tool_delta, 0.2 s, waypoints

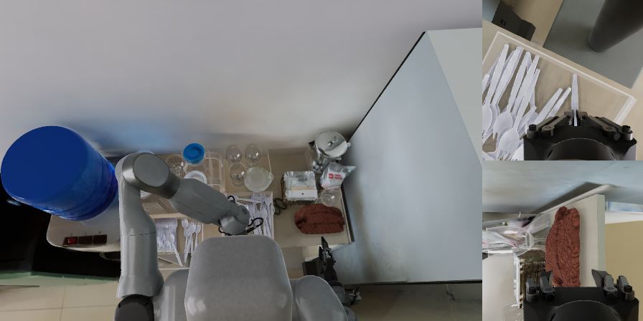R 304 1228 164, -2 46 89, 2 89 -46, 64. L -33 1268 219, 3 100 1, -87 3 -49, 7. Camera 1280, -1 92 39, 100 1 0

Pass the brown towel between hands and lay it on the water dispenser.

R500500500500500500499 L504499459500500500493
